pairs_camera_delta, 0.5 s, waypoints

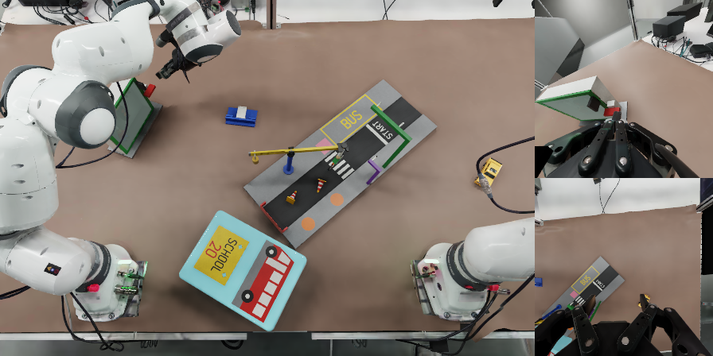R 600 -419 770, 2 32 95, 100 5 -4, 84. L -358 -349 1069, -78 20 59, 29 -72 63, 0. Camera 1045, -1 -34 -94

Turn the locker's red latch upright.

L: position x=-38 y=+10 z=+34 rotation rx=+0.0 ry=-0.2 rz=-0.5
